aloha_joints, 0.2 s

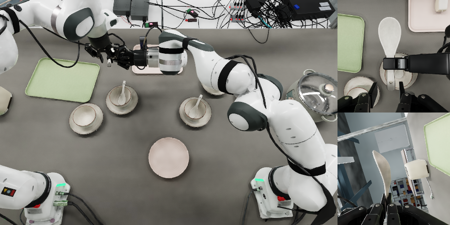R joints 41 59 5 -62 115 130 -28, 552 236 269, 1 100 1, -23 2 -97, 5. L joints -17 7 -13 -106 3 112 -31, 514 238 300, 0 2 -100, 0 -100 -2, 40. Camera -52 2 1039, 39 -4 -92, -3 -100 3
[-0.289, 0.124, -0.236, -1.859, 0.049, 1.961, -0.541, 0.45, 0.709, 1.029, 0.095, -1.080, 2.008, 2.268, -0.496, 0.06]

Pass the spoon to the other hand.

[-0.290, 0.124, -0.235, -1.858, 0.049, 1.961, -0.541, 0.45, 0.709, 1.041, 0.093, -1.068, 2.008, 2.253, -0.521, 0.00]
